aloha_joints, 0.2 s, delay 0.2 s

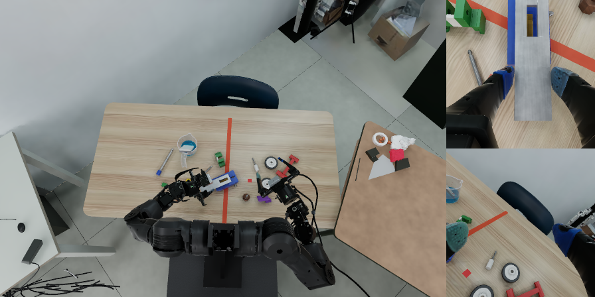R joints -41 42 14 120 12 14 10, 267 -169 285, 87 47 -15, 48 -77 41, 92. L joints -18 -43 61 79 -26 -23 8, 243 68 66, 28 -65 -71, -92 -40 0, 40. Camera -41 -6 1324, 35 1 -94, 2 -100 -1
[-0.316, -0.746, 1.065, 1.381, -0.459, -0.409, 0.136, 0.43, -0.709, 0.731, 0.243, 2.097, 0.201, 0.249, 0.166, 1.00]

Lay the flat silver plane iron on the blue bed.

[-0.327, -0.719, 1.069, 1.338, -0.448, -0.413, 0.112, 0.00, -0.709, 0.731, 0.243, 2.097, 0.201, 0.249, 0.166, 1.00]
